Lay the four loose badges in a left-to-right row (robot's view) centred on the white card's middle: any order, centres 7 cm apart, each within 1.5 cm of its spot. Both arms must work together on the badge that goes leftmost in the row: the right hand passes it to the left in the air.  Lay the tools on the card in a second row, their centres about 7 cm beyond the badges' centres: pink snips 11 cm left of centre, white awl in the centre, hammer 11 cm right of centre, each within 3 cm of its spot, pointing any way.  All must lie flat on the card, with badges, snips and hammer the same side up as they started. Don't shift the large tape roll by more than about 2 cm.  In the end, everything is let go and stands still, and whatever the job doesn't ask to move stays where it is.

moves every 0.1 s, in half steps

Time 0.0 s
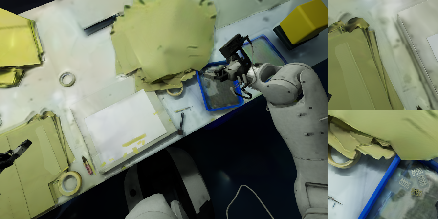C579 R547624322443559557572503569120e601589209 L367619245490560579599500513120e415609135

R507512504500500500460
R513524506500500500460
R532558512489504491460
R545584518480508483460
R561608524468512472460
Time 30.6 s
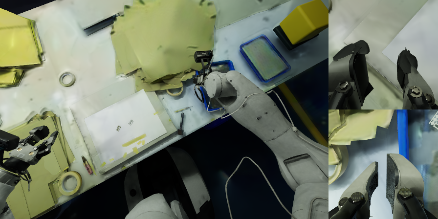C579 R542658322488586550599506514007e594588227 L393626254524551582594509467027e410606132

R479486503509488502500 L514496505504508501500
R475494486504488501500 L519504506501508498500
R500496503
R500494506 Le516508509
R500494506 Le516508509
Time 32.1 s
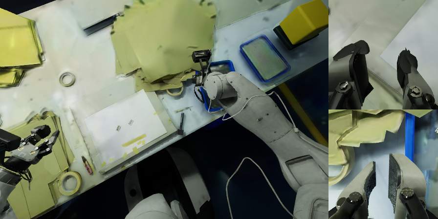C579 R539657322484584551598507520016e594587227 L396626255527550582593509464027e411607133

R542502518496512499508
R558506527490522499500
R563508534486540498500
R562512536483556498500
R545526537482558500500
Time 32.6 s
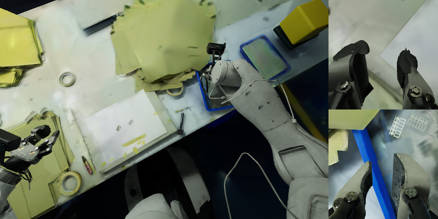C579 R555659329502590544599505486020e589588232 L396626255527550582593509464027e411607133

R537538540480558498500
R514544533483546498500
R496542529489534501500
R491532516493516502500
R494520510
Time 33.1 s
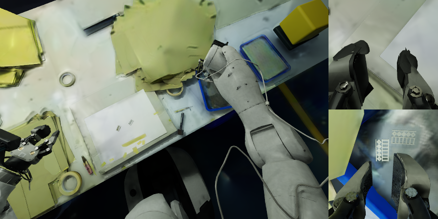C579 R558669335514594532590501457020e574592242 L396626255527550582593509464027e411607133

R496508505e482510500
R496504499e487510497
R494504498
R497502497
R497502497
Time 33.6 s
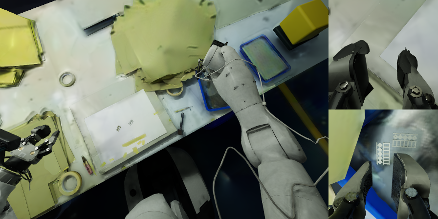C579 R558669336514594532590501457020e572593242 L396626255527550582593509464027e411607133

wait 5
R498510499
R498520496
R498530496
R500534497
R500524497
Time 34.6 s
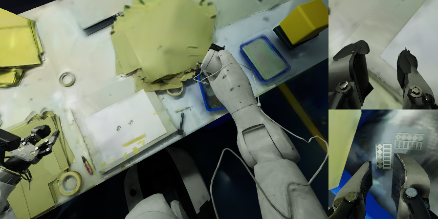C579 R558675335514594532590501457020e569594242 L396626255527550582593509464027e411607133

R501512498
R502504501
hold
hold
hold
R500502500500500500489
